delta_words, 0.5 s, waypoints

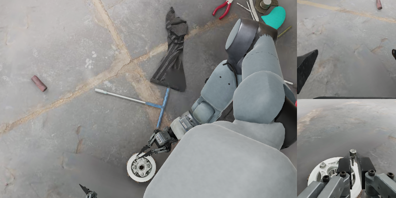R -32 1358 115, -80 33 -50, -53 -1 85, 10. L -258 1219 -23, -58 58 58, 70 -1 71, 101. Camera 1453, 0 97 24, 100 0 0

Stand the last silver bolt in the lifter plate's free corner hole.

R right 8 down 14 near 6 tipnear 1 tipleft 1 close 6
